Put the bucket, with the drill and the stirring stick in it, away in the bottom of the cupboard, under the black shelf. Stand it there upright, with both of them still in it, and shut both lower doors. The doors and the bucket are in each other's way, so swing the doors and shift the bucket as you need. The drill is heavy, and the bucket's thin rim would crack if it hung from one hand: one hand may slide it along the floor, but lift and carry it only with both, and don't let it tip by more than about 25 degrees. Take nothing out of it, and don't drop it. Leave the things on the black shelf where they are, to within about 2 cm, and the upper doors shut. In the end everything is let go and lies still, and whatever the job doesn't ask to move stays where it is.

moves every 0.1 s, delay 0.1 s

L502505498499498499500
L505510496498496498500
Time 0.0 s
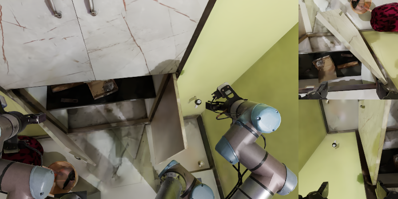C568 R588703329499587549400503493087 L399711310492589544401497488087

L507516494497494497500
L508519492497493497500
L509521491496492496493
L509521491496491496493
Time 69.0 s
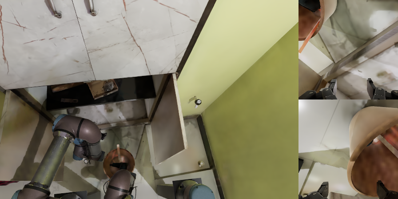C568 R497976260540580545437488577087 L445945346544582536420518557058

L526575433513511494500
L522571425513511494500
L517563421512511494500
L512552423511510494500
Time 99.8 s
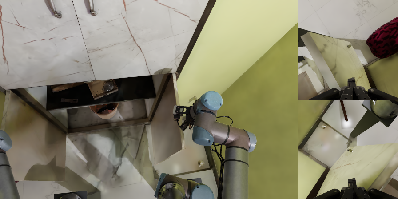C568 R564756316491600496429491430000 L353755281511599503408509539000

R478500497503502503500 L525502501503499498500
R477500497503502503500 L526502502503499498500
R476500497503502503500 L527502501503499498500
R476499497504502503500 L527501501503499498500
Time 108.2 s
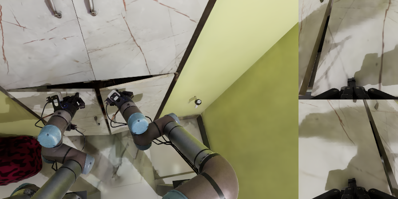C568 R478756360465561572409498458000 L430754353511557581401502512000

R494498510503501501500 L502500512503498499500
R494498509503501501500 L502500511503499499500
R495498508503501501500 L502499509
R495498507 L502499508502499500499
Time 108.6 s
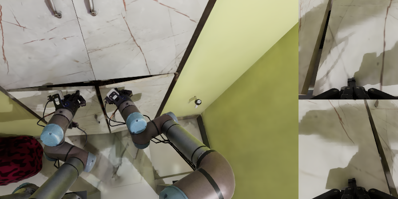C568 R477756362466559573409499458000 L430754356510555583401502510000

R496498506 L501499507
R496498506502501501500 L501499506502499500500
R497497505 L501499506
R497497505 L501499506503499500500
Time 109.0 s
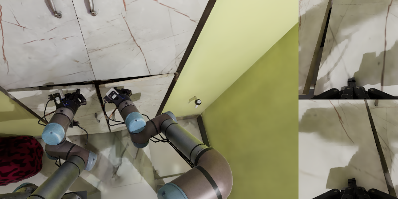C568 R476756363466557574409499459000 L430754358509554584400502510000

R497497504502500501500 L501499505
R497497504 L501499505
R497497504 L501499504
R497497504502500501500 L501500504
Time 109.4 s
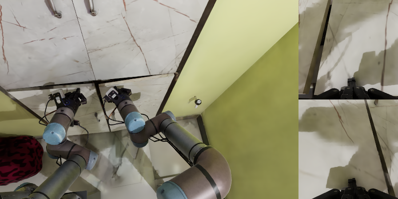C568 R476756364466557575409499460000 L430754359508552585400502509000

R497498504 L501500504501500500500
R497498505 L501500504
R498498504502501500500 L501500504
R497498504 L501500504501499500500
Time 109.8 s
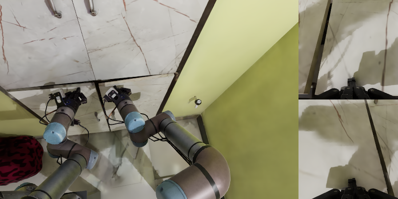C568 R475756365466556576409499460000 L431754360508552585400502509000

R497498504 L501499504
R497498504 L500499504502499500500
R497498504502500501500 L500499505
R498498504 L501499504
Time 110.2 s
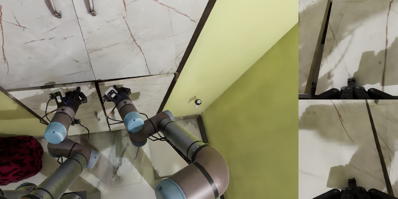C568 R475756366467555576408500460000 L431754361508551586400502508000

R498498503 L501499503
R498498502 L501499502
R499497502
R499497502
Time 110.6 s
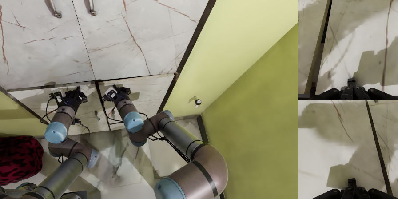C568 R475756366466554577408499460000 L430754361508550586400501508000

R499497501
R499498501
R499498501
R499498501
R499498502
R499498502
R499498502 L501499501
R499498503
R499498503 L501499502
R499498503
R499498503
R499498503
R499498503
R499497503
R499498503 L500499501
R499498503
R499498503
R499497503 L500499501
R499498503 L500499502
R499498503
R499498503
R499498502
R499498502
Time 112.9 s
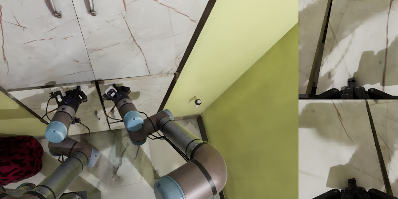C568 R474756368466554577408499460000 L430754362508550586400501508000

R500498503
R499498503 L500499501
R499498503
R499498503 L500499501
R500498503 L500499502
R500498503 L500499501
R500500500 L500500500
hold
R500500499
R501500498 L500500498
L500500497
L500500497
L500500497
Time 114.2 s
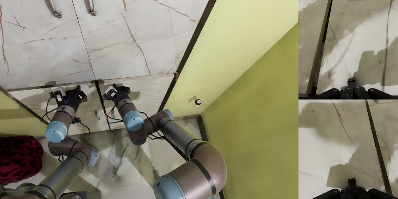C568 R474756368466554577408499460000 L430754362508550586400502508000

R500498500 L500501498
R500498500
R500498500
R501497496 L501499495
R501497492 L502498491
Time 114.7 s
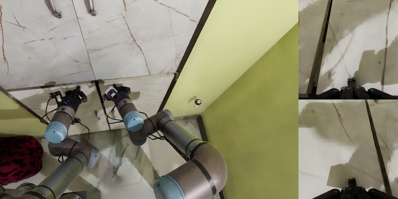C568 R474756367466554577408499460000 L430754362508550586400501508000

R503488479 L504488478
R505478466 L506479466
R507467451 L508467452
R509459441 L509458442
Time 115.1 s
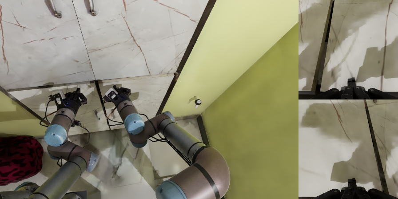C568 R475753363466553577408499460000 L431752357508550586400502508000

R510457437499500500540 L510456438500500500540
R510457437499500500540 L509456438500500500540
R508468452499500500540 L506468453500500500540
R506479468499500500540 L504479469500500500540
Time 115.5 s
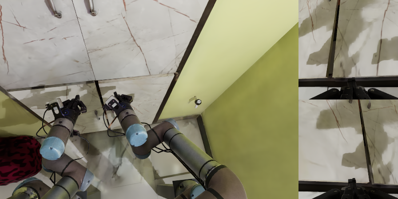C568 R477743349466553577408499460006 L434741343508550586400502508008

R503489482500500500540 L501489483500500500540
R501496491500500499540 L501495492500500500540
R500499495500500499540 L500498496499500500540
R500500498500500499540 L500499498499500500540
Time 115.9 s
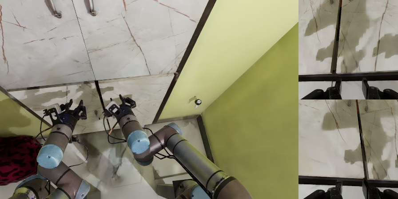C568 R479739343466554577408499460045 L435737337508550586400502508047

R500501499499500500537 L500500499499500500533
R500501500499500500522 L500500500500500500519
R500501500500500500510 L501499501500500500508
R500501501500500500507 L501499501501500500507
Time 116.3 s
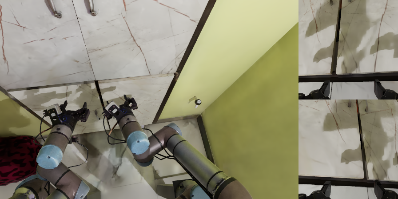C568 R479739343466554577408500460080 L434737337508551586400502508081

hold
hold
hold
hold
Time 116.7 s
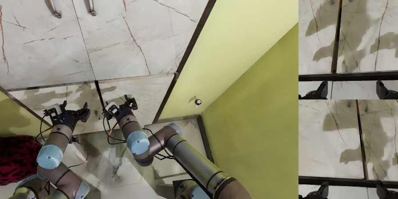C568 R479739343466554577408499460087 L435737337508550586400502508087

hold
hold
hold
hold
